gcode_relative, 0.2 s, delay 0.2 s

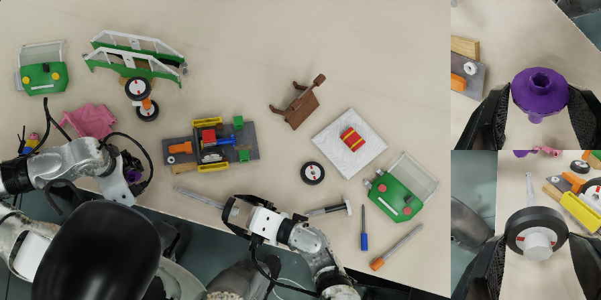R 199 -88 49, 7 94 -33, 99 -2 15, 51. L 191 137 51, 14 -22 -96, -69 67 -26, 45. Camera 55 -128 928, 28 11 -95, 36 -93 0

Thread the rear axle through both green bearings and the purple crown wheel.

T1 G91 G1 X-5.1 Y-9.2 Z-2.8 A2.3 B2.9 C-6.7 S10.6
T2 G91 G1 X0.0 Y0.0 Z0.0 A0.0 B0.0 C0.0 S0.0
